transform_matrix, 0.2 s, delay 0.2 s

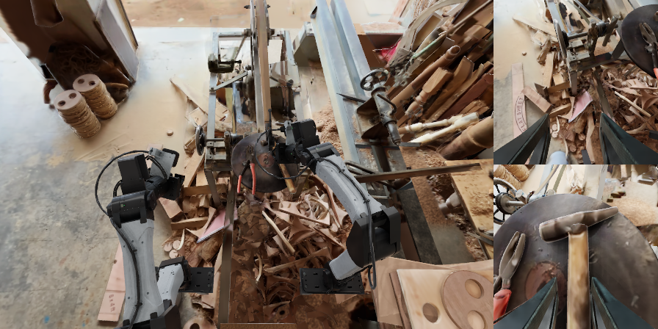R 399 -72 144, 49 40 -77, 26 -91 -31, 33. L 259 258 228, 67 -19 -72, -26 -97 1, 50. Camera -89 41 923, 49 0 -87, 1 -100 1
right matrix: 0.833 0.262 0.487 0.399 0.052 -0.914 0.404 -0.072 0.551 -0.311 -0.775 0.144; gripper: 0.033
left matrix: 0.693 -0.259 0.673 0.259 -0.179 -0.966 -0.187 0.258 0.698 0.009 -0.716 0.228; gripper: 0.050

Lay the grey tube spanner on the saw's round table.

right matrix: 0.843 0.136 0.520 0.370 -0.049 -0.944 0.326 -0.132 0.535 -0.300 -0.789 0.184; gripper: 0.032
left matrix: 0.693 -0.258 0.673 0.259 -0.178 -0.966 -0.188 0.258 0.699 0.010 -0.715 0.228
